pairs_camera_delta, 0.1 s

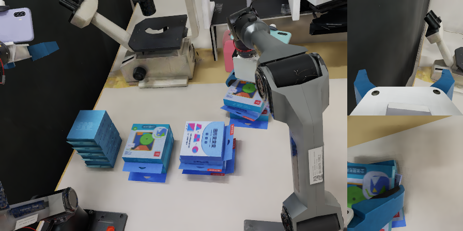R 236 -79 953, 32 40 86, 87 23 -43, 115. L -390 -171 857, -1 -32 95, 96 -28 -9, 128. Camera 761, -21 -64 -74

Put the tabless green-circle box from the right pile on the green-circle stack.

R: position x=+0 y=+0 z=+0 grip=-35 | L: position x=+0 y=+0 z=+0 grip=+1
